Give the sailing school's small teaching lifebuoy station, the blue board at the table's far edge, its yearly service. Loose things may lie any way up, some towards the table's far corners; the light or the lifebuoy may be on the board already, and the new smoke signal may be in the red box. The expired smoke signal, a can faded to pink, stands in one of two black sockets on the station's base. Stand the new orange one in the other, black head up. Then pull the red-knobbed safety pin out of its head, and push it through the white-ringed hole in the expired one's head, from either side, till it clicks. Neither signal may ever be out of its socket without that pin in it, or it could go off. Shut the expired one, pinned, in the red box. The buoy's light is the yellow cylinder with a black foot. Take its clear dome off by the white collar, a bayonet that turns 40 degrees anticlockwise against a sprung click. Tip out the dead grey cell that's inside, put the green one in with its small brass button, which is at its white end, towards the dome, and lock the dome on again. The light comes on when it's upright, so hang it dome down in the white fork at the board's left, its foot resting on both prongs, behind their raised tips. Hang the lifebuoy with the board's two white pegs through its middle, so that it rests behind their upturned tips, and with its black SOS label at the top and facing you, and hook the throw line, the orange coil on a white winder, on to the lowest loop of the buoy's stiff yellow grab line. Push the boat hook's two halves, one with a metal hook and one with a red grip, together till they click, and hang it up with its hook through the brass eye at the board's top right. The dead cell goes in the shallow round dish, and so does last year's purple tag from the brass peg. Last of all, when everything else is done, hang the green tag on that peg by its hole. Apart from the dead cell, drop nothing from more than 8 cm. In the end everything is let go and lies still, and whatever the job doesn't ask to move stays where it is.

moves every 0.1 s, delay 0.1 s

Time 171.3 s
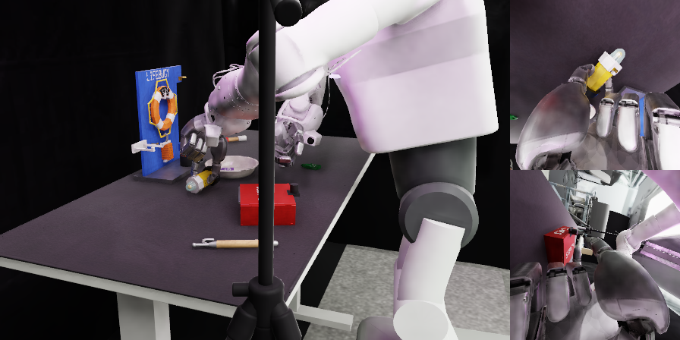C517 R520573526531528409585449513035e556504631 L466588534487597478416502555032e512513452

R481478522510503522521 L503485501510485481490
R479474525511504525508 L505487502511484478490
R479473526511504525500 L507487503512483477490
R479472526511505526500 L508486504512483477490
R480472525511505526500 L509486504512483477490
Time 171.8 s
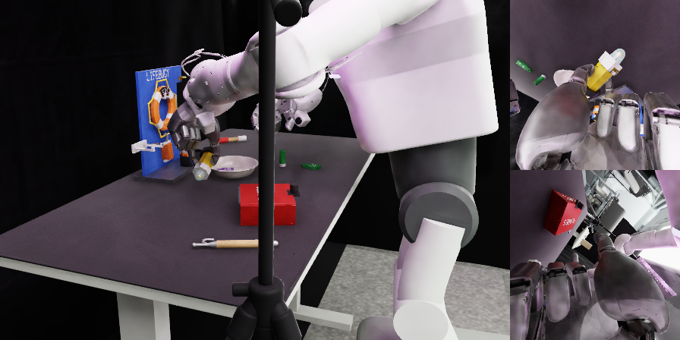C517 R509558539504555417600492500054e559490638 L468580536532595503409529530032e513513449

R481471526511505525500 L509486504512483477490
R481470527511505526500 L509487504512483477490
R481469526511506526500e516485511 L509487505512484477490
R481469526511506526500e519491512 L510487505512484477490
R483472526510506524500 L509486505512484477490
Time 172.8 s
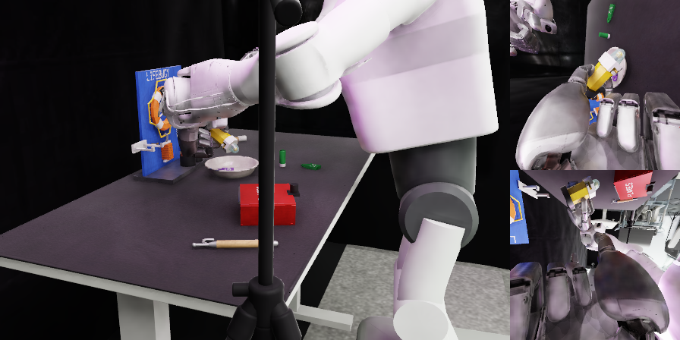C517 R494534559441558444572569496054e571481646 L478565541568523570457589513032e518515444

R495506494e501517500 L505487504511485475490
R499502499e510519505 L504488505511486475490
R500502502 L504487505512487475490e501495495
L504487505511487474490e499491494
Re508512503 L502487505511487474490
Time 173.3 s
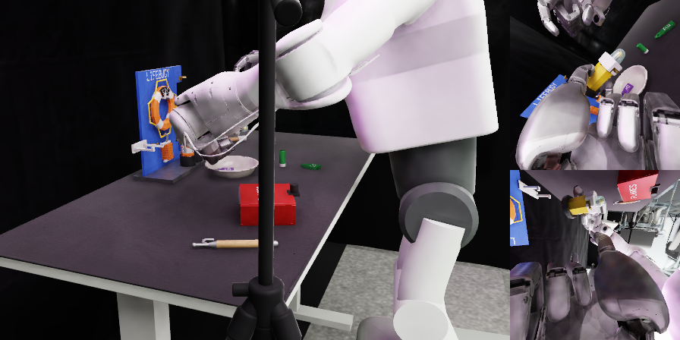C517 R493535558441558444572569496054e572486646 L481558544545476586499596528032e521515441

Re511516504 L502488505512488474490
R500502501 L502488505511488474490
L502488506511488473490e502498496
L501489505511489474490e500497498
Re513518504 L500489505511490475490
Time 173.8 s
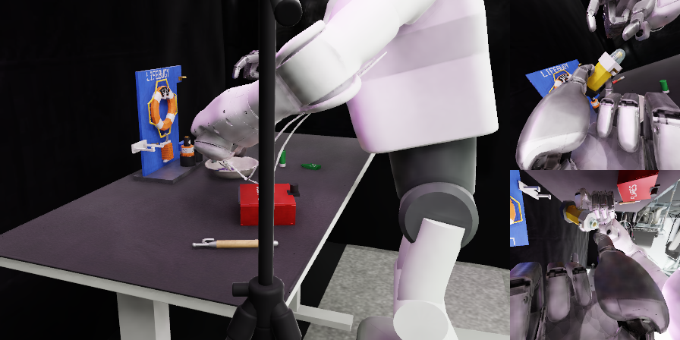C517 R493536558441558444572569496054e574490647 L482551547504444583535578551032e523516438

Re514520504 L500491504510492478490
R501502502 L500492504508493482490
L500493503506495486490
L500496502504496490490e497496500
Re509512501 L500498501502498495490e496495500
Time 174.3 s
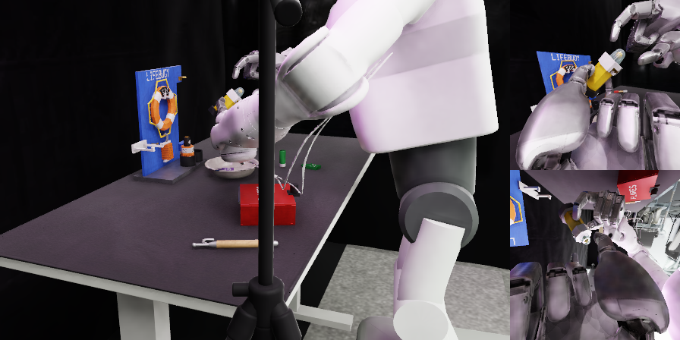C517 R493536558441558444572569496054e576493648 L483548549475436573550556566032e525518438

Re507511501
hold
hold
hold
hold
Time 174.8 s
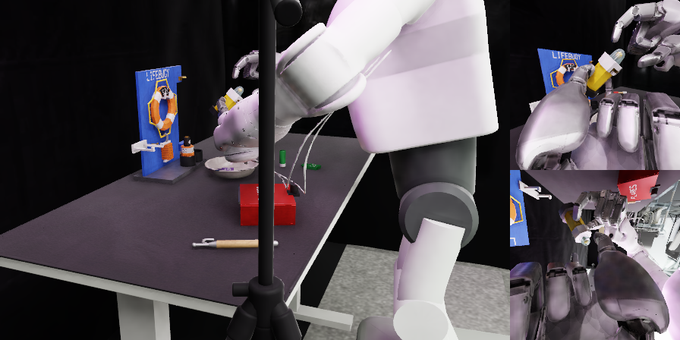C517 R493536558441558444572569496055e578495648 L483548549474436573551555566032e524517438

hold
hold
hold
hold
R494505495
R488509489
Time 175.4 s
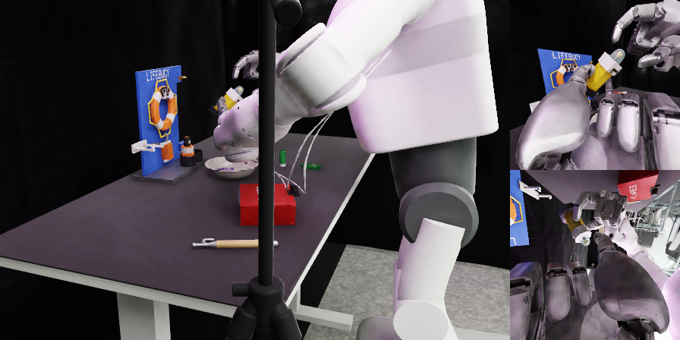C517 R492537557441558444572569497055e577497647 L483548549474436572551555567032e524517438

R487510487500501500500
R488510488e491518491
R492508491e497518493
R495507494
R497503497
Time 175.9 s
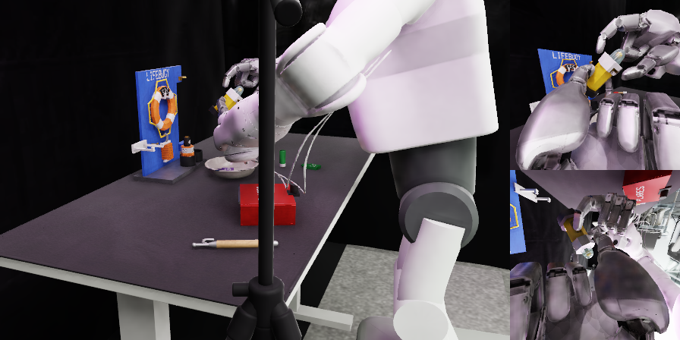C517 R486541552441558444572569496055e572503644 L483548549474436572551555567032e524517438

hold
hold
hold
R500500500500500500460
R500500500500500500460
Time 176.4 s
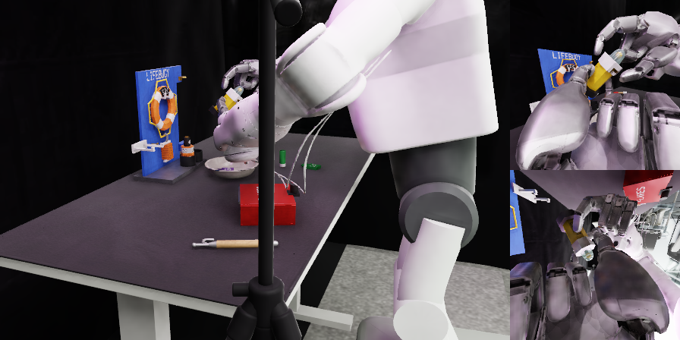C517 R486542551441558444572569496037e571503643 L482548549474436572551555567032e524517438

R500500500500500500466
R500500500500500500466
R500500500500500500466
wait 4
R500500500505495501490
R499500500510489501490
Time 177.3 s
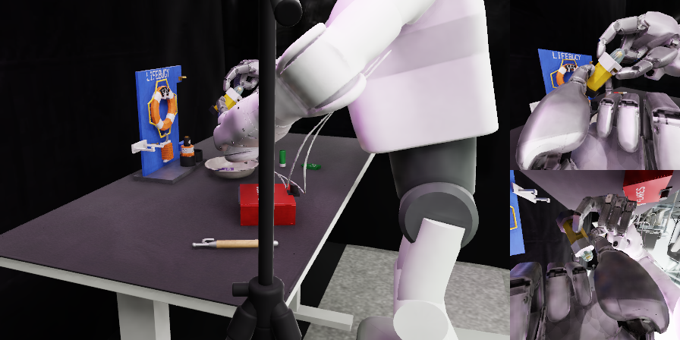C517 R486542551442560444572570501037e571502643 L482548549474436572551555567032e524517438

R499499501511488501490
R499499501511489501490
R499499500511488501490
R499499500511488501490
R500499500511488502490
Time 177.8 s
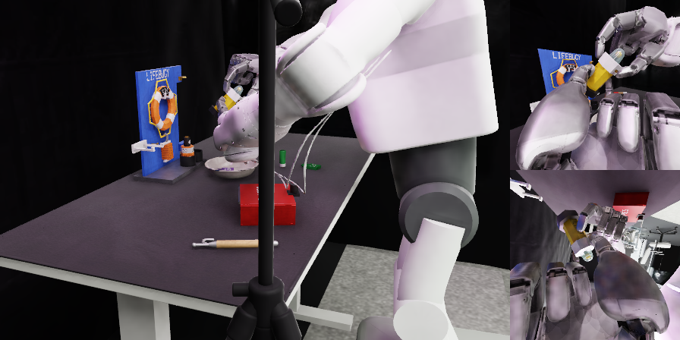C517 R486541551454571446567568532037e568495644 L482548549474436572551555567032e524517438

R500499500511488502490
R499499500511488501490
R499499500511489501490
R500499500511489501490
R499499500511488501490
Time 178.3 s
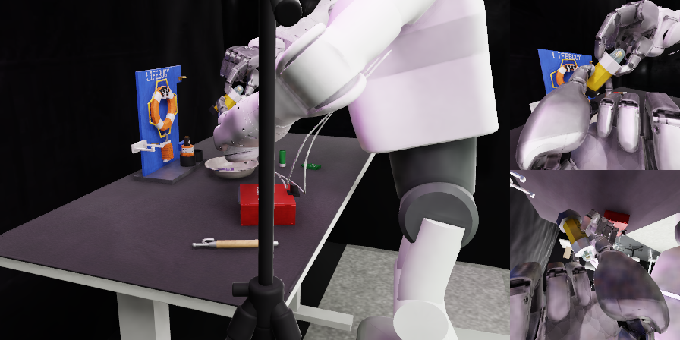C517 R486541551463580453554560559037e564489642 L483547549474436572551555567032e524517438

R499500500506493501490
hold
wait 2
R502500500
R503498500
R503497500
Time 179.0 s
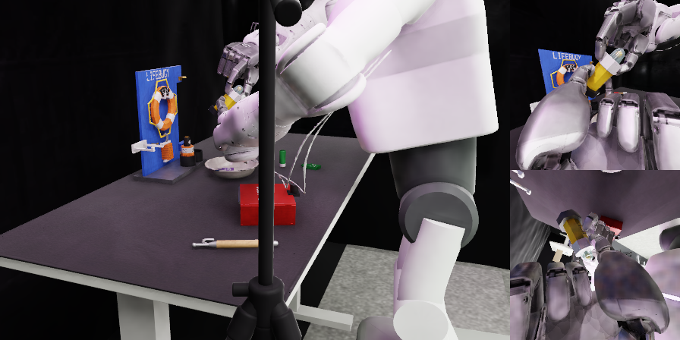C517 R486541551465582455551557565037e563487641 L483547549474436572551555567032e524517438

R503498500
R503497500
R503497500 L498501499
R500500500 L497501499
R500500500 L497501499
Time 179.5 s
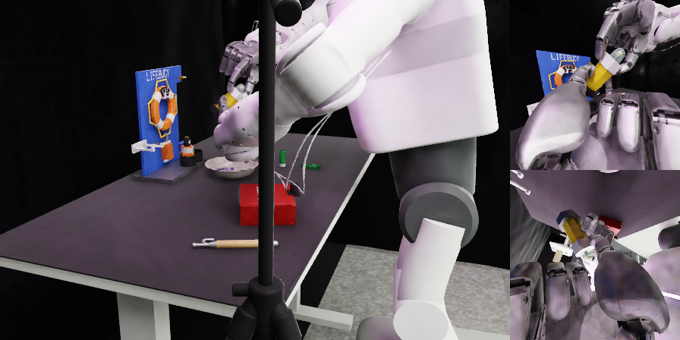C517 R487540552465583455551556565037e563486642 L483547550475435572551555566032e524517438

L497501499
L497501499
L497501499
R501499500501499500490 L498501499
R501499500502498500490 L498501499
L497501499
L497501498
